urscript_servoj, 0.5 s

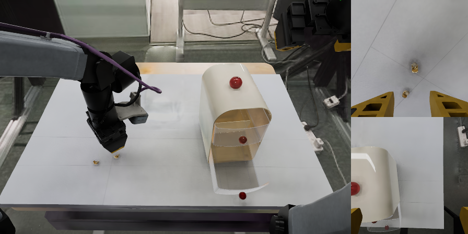R joints -12 77 99 -83 -7 -11, 280 -307 326, 49 2 -87, 3 -100 -1, 93. L joints -34 101 67 -57 -1 20, 253 101 66, 0 2 -100, -81 -59 -1, 31. Camera -122 -63 566, 68 1 -74, 1 -100 0
servoj([-0.2029, 1.3495, 1.7234, -1.4442, -0.1207, -0.1963]) # right
rq_move(0) # right
servoj([-0.5965, 1.7545, 1.1665, -0.9883, -0.0166, 0.3432]) # left
rq_move(171) # left

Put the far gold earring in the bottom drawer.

servoj([-0.5997, 1.7748, 1.1205, -0.9261, -0.0084, 0.3487]) # left
rq_move(173) # left
